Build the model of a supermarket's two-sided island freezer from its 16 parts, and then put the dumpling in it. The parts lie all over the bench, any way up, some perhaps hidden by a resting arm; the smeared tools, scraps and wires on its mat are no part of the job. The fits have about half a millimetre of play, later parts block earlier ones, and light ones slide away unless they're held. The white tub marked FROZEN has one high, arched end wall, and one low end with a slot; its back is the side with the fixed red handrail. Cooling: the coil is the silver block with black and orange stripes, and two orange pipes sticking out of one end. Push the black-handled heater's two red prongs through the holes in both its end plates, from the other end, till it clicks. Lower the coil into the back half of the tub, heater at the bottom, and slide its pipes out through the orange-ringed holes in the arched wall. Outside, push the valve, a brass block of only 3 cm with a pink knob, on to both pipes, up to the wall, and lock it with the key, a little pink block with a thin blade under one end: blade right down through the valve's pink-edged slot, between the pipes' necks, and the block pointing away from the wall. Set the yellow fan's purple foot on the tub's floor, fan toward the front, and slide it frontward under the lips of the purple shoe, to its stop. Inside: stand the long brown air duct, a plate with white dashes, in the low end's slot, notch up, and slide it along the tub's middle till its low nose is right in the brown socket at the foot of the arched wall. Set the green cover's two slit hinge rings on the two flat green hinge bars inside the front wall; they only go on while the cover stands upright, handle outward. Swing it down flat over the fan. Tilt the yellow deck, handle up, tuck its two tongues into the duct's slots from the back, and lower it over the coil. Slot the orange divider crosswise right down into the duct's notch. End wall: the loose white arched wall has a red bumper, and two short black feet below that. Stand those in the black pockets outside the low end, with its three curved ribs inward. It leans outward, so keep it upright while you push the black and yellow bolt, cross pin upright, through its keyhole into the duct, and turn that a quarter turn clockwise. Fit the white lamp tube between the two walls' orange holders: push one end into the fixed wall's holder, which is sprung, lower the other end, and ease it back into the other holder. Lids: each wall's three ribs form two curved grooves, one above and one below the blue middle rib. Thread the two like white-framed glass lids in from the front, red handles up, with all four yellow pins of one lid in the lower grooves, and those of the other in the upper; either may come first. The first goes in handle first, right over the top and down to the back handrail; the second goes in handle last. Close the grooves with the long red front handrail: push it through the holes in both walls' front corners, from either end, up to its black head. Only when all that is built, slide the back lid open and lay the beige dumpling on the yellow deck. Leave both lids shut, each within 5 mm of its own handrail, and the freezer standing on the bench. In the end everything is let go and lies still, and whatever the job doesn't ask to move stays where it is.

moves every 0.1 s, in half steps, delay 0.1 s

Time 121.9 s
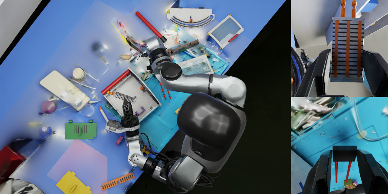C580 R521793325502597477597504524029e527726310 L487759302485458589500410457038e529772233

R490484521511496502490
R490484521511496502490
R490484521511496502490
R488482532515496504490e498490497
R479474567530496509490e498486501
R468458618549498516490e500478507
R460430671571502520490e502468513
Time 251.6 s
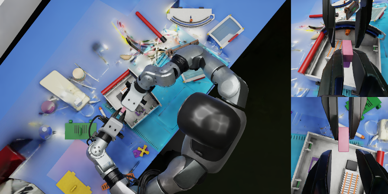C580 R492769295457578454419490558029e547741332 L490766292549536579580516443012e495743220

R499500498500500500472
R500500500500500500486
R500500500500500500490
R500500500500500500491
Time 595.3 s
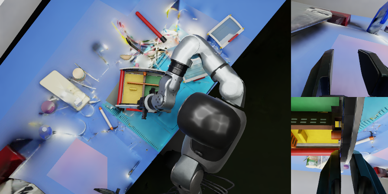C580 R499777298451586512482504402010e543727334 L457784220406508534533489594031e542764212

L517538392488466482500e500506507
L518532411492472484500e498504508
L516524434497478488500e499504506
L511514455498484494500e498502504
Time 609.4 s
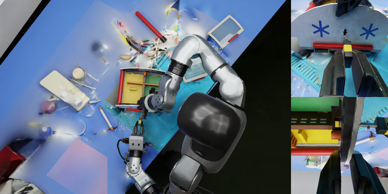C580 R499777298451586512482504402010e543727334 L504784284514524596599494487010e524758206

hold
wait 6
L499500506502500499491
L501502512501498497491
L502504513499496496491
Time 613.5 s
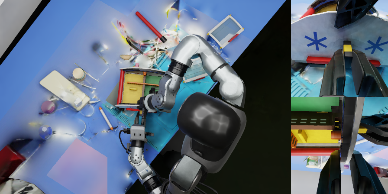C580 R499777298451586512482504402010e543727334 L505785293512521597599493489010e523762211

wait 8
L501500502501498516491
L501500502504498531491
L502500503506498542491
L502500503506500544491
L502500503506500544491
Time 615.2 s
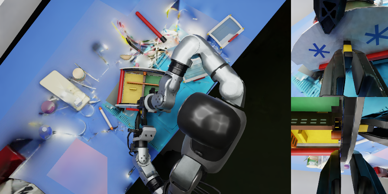C580 R499777298451586512482504402010e543727334 L505786293502519598592538491010e526763211

L504502502506500544491
L504502502506500544491
L504502502504502543491
L504502502504502543491
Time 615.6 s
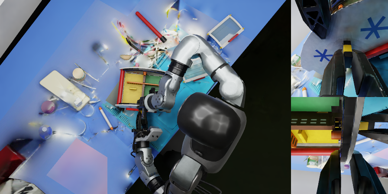C580 R499777299451586512482504402010e543727334 L505786293497516599580559493010e527764212

L504502502504502543491
L504502502504500545491
L504502502504500545491
L504502502504502545491
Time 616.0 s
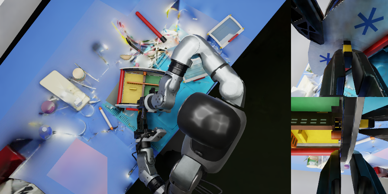C580 R499777299451586512482504402010e543727334 L505787293493512599562578494010e528764212

L504504502503502544491
L504504502504502543491
L504504502504502543491
L504504502503502544491
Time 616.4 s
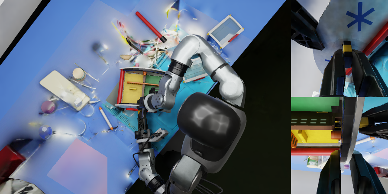C580 R499777299451586512482504402010e543727334 L505788294490506599534594497010e529765213

L504504502503502544491
L504504502503500544491
L504504502504500543491
L504504502502500528491
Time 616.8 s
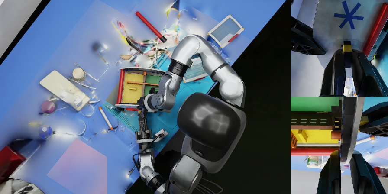C580 R499777299451586512482504402010e543727334 L505789294490501599508600500010e529765213

L504504502501502512491
L504504502
L504504502
L504504502
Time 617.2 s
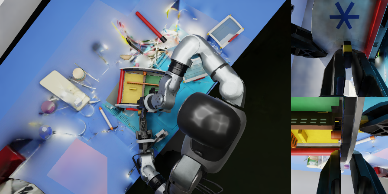C580 R499777299451586512482504402010e543727334 L504789294490499599499600501010e529765214

L504504502
L504504502
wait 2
L501502502498500501518
L501502502498500501518
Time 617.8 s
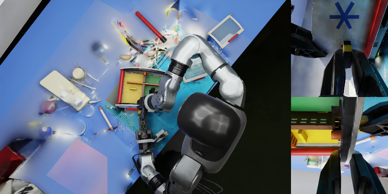C580 R499777299451586512482504402010e543727334 L505789294490499600499600501012e529765214

L500500500500500500513
hold
hold
hold
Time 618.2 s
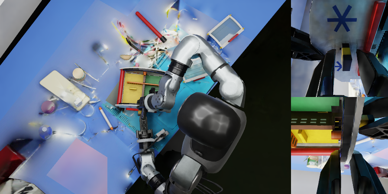C580 R499777299451586512482504402010e543727334 L505789294491500600498600500026e529766214

hold
L500500486
L502498474
L501498473502498499500
L499494474
L501496473
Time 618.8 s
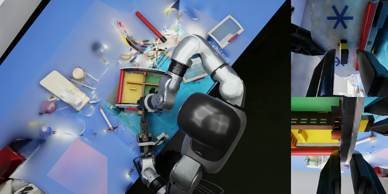C580 R499777299451586512482504402010e543727334 L505790291490500600499600500026e530764212

L501496476
R500500500500498500523 L500496486
R500500500500498500523 L500496493
R496496498498500501516 L501498497
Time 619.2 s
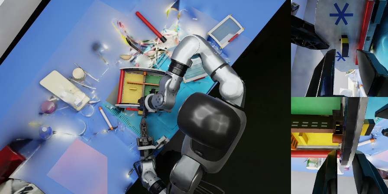C580 R500778299452587512483505402023e543728334 L505789287490499599498600501026e530763210

R492490498
R492488498
R492488498
R492488498
R496482498
R501474497
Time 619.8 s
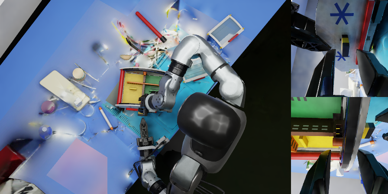C580 R500778299453587512483505402031e543728335 L505789287490499599498600501026e530763210

R503470498
R499468498500502507500
R499470498500502507500
R499470498499502506500
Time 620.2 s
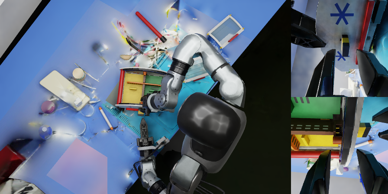C580 R502776298453588512483504402031e544727335 L505789287490499599499600501026e530763210

R497472499
R496474498
R496474498
R497474499499502506500
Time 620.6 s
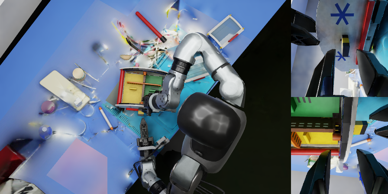C580 R503774298453588512483504402031e545725336 L505789287490499599499600501026e530763210

R496478501499502506500e497474499
R494478499499502506500e494474499
R497482499
R501484497
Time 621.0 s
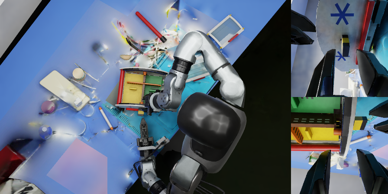C580 R503772298452587513483505402031e544723336 L505789287490499599499600501026e530763210

R497482499
R496480498
R496478501
R496478501
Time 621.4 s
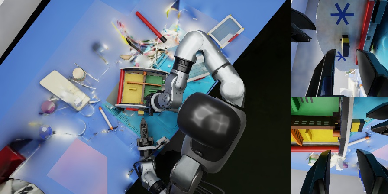C580 R505771298453588511483504402031e545722336 L505789287490499599499600501026e530763210

R496478501e497476499
R494478499e496474498
R497484499
R497490499
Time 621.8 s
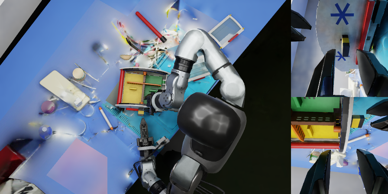C580 R505769298452587512483504402031e545719336 L505789287490499599499600501026e530763210

R494488499
R493488500
R493488500
R491488501
R491488501
R491488501
R493488500
R493488500
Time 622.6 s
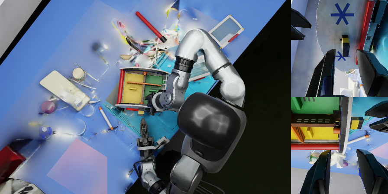C580 R506769298453587512482504402031e545719336 L505789287490499599499600501026e530763210

R493490500
R494492499
R494492499
R493492500
R494492499
R494492499
R493492500
R494492499
R494492499
R493492500
R494492499 L499500491500494486500
R494492499 L496502483499486469500
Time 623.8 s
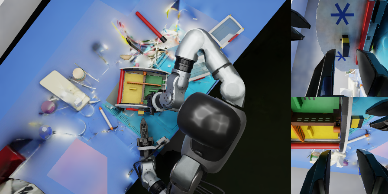C580 R505769298453587512482504402031e545719336 L505789287489499599500600501026e530763209

R494492499 L489500481499482460500
R494492499 L483498482501480458500
R494492499 L478498486501480458500
R494492499 L475498488501478458500
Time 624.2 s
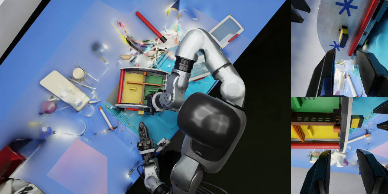C580 R505768298452587512482504402031e545719336 L504790284481503598519598501026e533761208

R497496499 L471498493501478458500
L468498492501480458500
L462500494500480457500
L458502494500478457500
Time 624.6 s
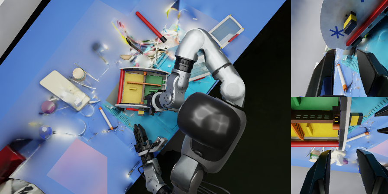C580 R505768298451587512482503402031e545719336 L500789282471509595543590504026e536761207

L453504498498476458500
L454506499498476458500
L451506502498478458500
L449506503500478457500
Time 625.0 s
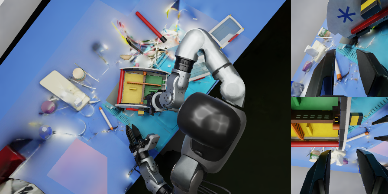C580 R505768298451587512482503402031e545719336 L492789282461520590566574511026e536761207

L450506504499478455505
L451508506497478456505
L452510508497478456500
L455512508497478456500
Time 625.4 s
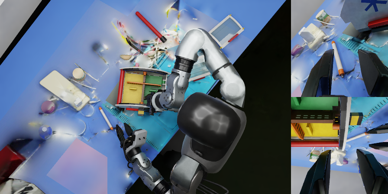C580 R505768298451587512482503402031e545719336 L484789283457531585581555521031e534763210

L458514509497478456500
L458514509497478456500
L462518511497478456500
L468518509497480456500
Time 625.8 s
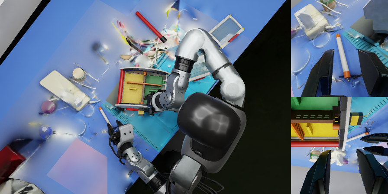C580 R505768298451587512482503402031e545719336 L476790286456543579589534532031e529766216

L480514506497486471500
L484514506498488472500
L486510507499488474500
L484510508499488474500
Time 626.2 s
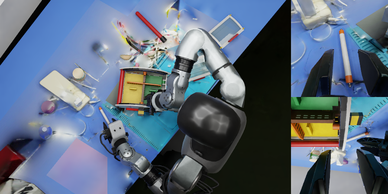C580 R505768298451587512482503402031e545719336 L472792287457551575590519539031e525768220

L491512504497490481500
L492512506497490481500
L491510508500490478500
L491510511501488476500
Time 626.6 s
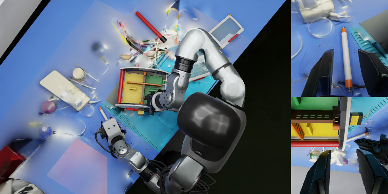C580 R505768298451587512482503402031e545719336 L469793289460557572589506545031e522769225

L491510508500490478500
L494506506498494487500
L497504502498498494500
hold
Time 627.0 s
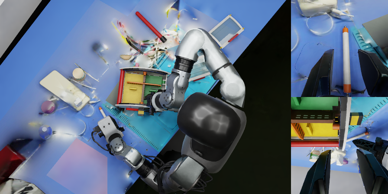C580 R505768298451587512482503402031e545719336 L468795290463561570587497549031e519769228

L498496504
L498496504
L498494504
L496494505
L496494505
L496494505
L498494504
L498494504
L496494505
L496496505
L494502513497500499500
L492508524494502499500
L491516530
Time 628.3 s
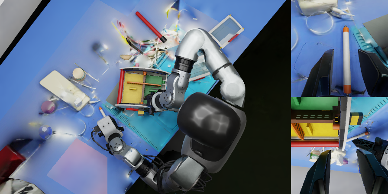C580 R505768298451587512482503402031e545719336 L468795291464562570587496549031e519769229

L492520524
L489516519
L489504517
L491502516
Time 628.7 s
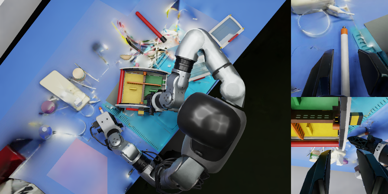C580 R505768298451587512482503402031e545719336 L467799294465564568587495549031e517769232

L492502517
L489504519
L489504519
L491502518
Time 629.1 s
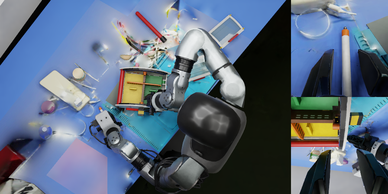C580 R505768298451587512482503402031e545719336 L466801295465564568587495549031e516769233

L494500513
L499500510
L500500507
L500500507
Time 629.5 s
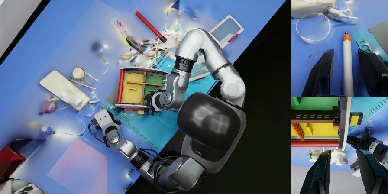C580 R505768298451587512482503402031e545719336 L465801296464563569587496549031e515769235

L500500507
L502500506
L502500506
L502500506
L502500506
L502498506
L502500506
L502500506
